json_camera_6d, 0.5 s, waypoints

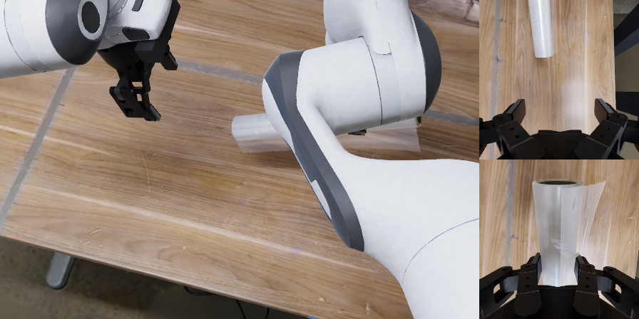R 184 -72 852, 18 37 91, -16 93 -34, 38. L -118 -104 841, 31 46 83, -23 89 -40, 85. Camera 1042, 0 -41 -91
{"right": {"position": [0.184, -0.072, 0.852], "rotation": [0.971, 0.086, -0.224, -0.161, 0.926, -0.342], "gripper": 0.038}, "left": {"position": [-0.118, -0.104, 0.841], "rotation": [0.922, 0.063, -0.381, -0.228, 0.886, -0.404], "gripper": 0.085}}

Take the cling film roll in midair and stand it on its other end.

{"right": {"position": [0.104, -0.085, 0.890], "rotation": [0.925, 0.335, 0.178, -0.245, 0.885, -0.395], "gripper": 0.000}, "left": {"position": [-0.081, -0.146, 0.866], "rotation": [0.892, 0.029, -0.450, -0.234, 0.883, -0.407], "gripper": 0.085}}
